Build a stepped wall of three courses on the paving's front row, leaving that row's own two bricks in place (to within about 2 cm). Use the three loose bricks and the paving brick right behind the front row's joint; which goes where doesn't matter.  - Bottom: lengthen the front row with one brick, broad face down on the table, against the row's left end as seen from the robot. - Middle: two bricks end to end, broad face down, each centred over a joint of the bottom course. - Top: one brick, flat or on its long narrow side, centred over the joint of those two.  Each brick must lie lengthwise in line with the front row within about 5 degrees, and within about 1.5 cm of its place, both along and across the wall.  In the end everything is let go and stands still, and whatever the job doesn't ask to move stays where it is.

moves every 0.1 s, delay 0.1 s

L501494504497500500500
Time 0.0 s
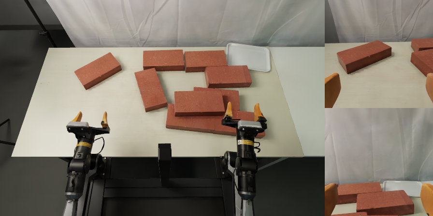C563 R582676339509492599600503491100 L429692337500515599600501500100

L501488508493500500500
L502474519486500501500
L504463528482500501500
L506465536481501501500
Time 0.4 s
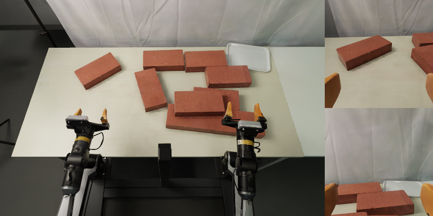C563 R582676339509492599600503491100 L429688341499527596600502500100

L507473538482501501500
L508481536484502501500
L512484535486503502500
L516484535488506504500
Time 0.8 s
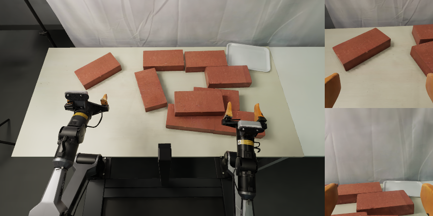C563 R582676339509492599600503491100 L431679353500545589600502498100

L519484536488507504500
L514488526492505504500
L518493526492506504500
L522496528491508504500
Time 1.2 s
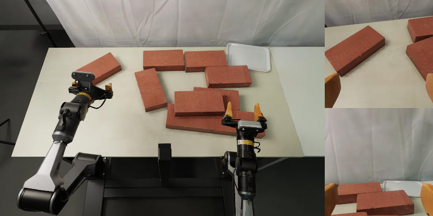C563 R582676339509492599600503491100 L436675364504556583599506492100

L525493533491509505500
L519495525493507504500
L522501524493507504500
L526502527492507504500
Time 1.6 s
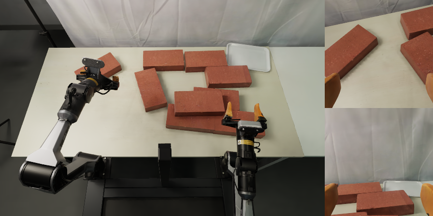C563 R582676339509492599600503491100 L442674374507565576598510483100

L530504532491509505500
L522504523493507505500
L522507522493507505500
L526510523493507505500
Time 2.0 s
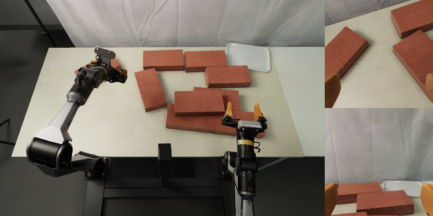C563 R582676339509492599600503491100 L450676383509572569596512475100

L531513527492508506500
L523510519494507505500
L522511518494507505500
L525514519494507506500
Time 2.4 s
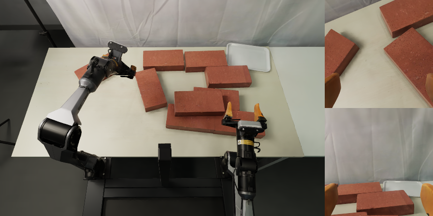C563 R582676339509492599600503491100 L458681390511578562593514467100

L531517523493508506500
L524514516494506505500
L523516514495506505500
L525519514495507506500
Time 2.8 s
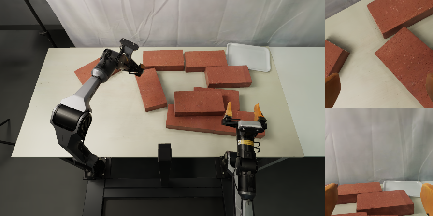C563 R582676339509492599600503491100 L466686397511583555590515459100

L530523516494508507500
L522518511495506505500
L522520510495506505500
L524521510495506506500
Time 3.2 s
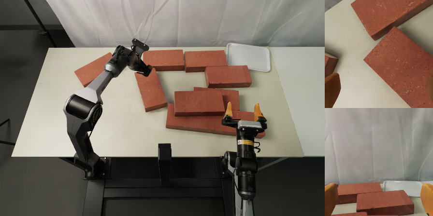C563 R582676339509492599600503491100 L474694402510587548586517452100

L529525512494507507500
L522520507495506505500
L521522505495506505500
L522525504495506506500
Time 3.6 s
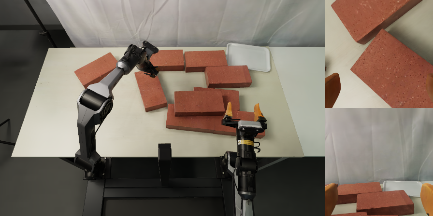C563 R582676339509492599600503491100 L482702405508590542582518445100

L525529504495507506500
L521524501496506505500
L518520501496505505500
L515516502497504504500
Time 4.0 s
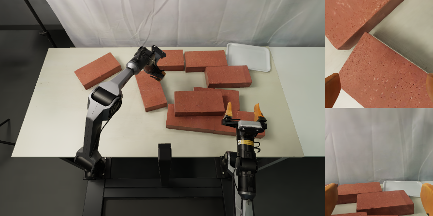C563 R582676339509492599600503491100 L489712406505593536577519440100

L513514502498504504500
L512513500498504504500
L510510500498504503500
L509508500498503502500
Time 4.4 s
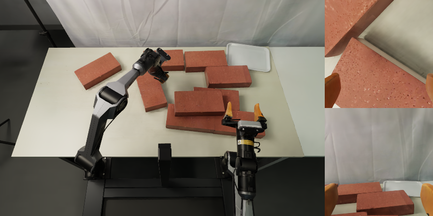C563 R582676339509492599600503491100 L493717407503594533575520436100

L507506500499503502500
L507505500499502502500
L507505499499502502500
L507505499499502502500
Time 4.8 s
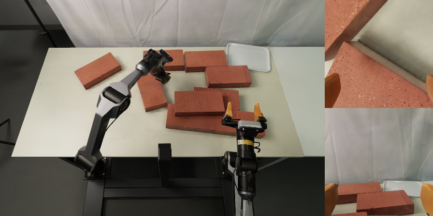C563 R582676339509492599600503491100 L495720407502595531573520435100

L505503500
L504501500
L502499500
L501498500
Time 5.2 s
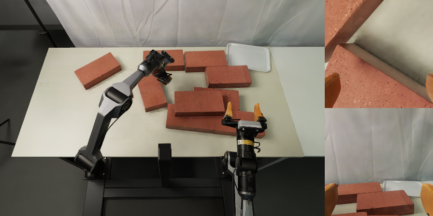C563 R582676339509492599600503491100 L496722407502595530572520434100

L501498499
L501497499
L501498499
L501498500
hold
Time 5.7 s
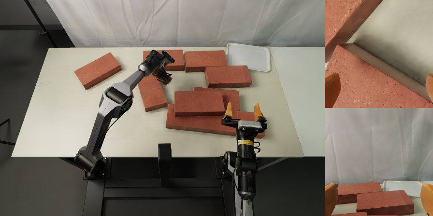C563 R582676339509492599600503491100 L496722407501595530572520433100

hold
hold
hold
L499510503
L498519505499499501500
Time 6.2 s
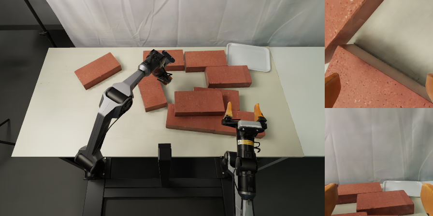C563 R582676339509492599600503491100 L496721407501595531572520433100

L497532502497500502500
L496541498495500502500
L497530498496500501500
L496531494495501501500
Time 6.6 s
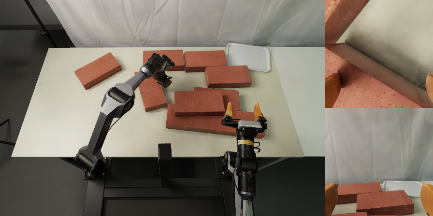C563 R582676339509492599600503491100 L496730407499596527571520432100

L493538489493502502500
L492535483493506502500
L491533476493510503500
L492533462492511503500
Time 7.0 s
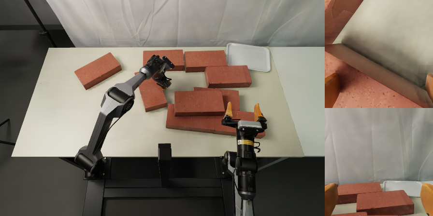C563 R582676339509492599600503491100 L495731407500596529567521429100

L493532449490511504500
L493532448489509505500
L495531442488509505500
L495531437487510506500
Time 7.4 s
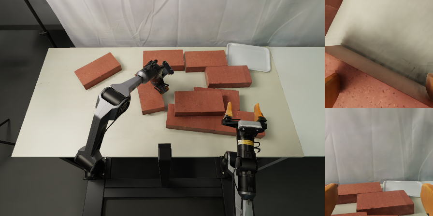C563 R582676339509492599600503491100 L495731400504595531557523421100

L495529442488508505500
L495529439487509506500
L494529436487509506500
L493528441487507506500
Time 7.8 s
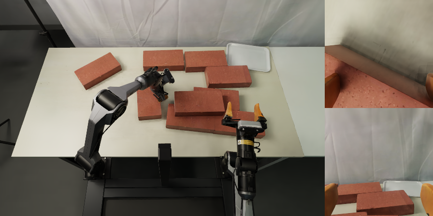C563 R582676339509492599600503491100 L496731389505595529547523415100

L492527439488508506500
L489527435488509507500
L490526442488508506500
L487525440488509507500
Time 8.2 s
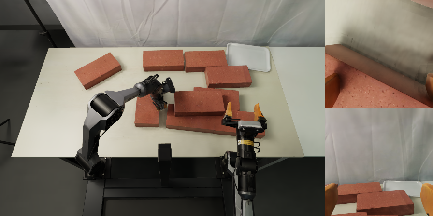C563 R582676339509492599600503491100 L496731377507596527536523409100

L483525438489510508500
L483524444489508507500
L482523443490509508500
L479522441490511509500
